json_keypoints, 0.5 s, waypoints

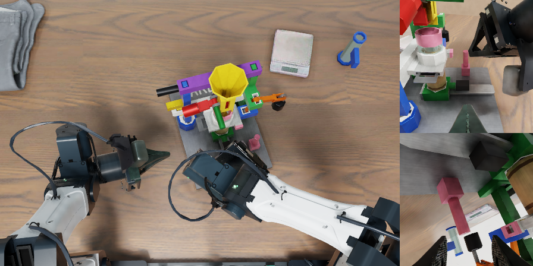R 265 -66 98, 67 -24 -70, 61 72 34, 35. L 243 111 142, 27 -94 -20, -96 -28 1, 0. Camera 22 38 925, 33 0 -95, 0 -100 0
{"right": {"points": [184.3, -36.9, 182.2, 248.4, -85.4, 89.0, 282.0, -45.6, 107.8]}, "left": {"points": [210.3, 224.4, 165.2, 233.5, 108.6, 141.8, 252.7, 114.2, 141.6]}}

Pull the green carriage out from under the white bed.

{"right": {"points": [172.4, -44.7, 178.1, 231.4, -72.3, 73.5, 271.9, -50.8, 105.6]}, "left": {"points": [210.3, 224.4, 165.3, 233.5, 108.6, 142.0, 252.6, 114.2, 141.7]}}
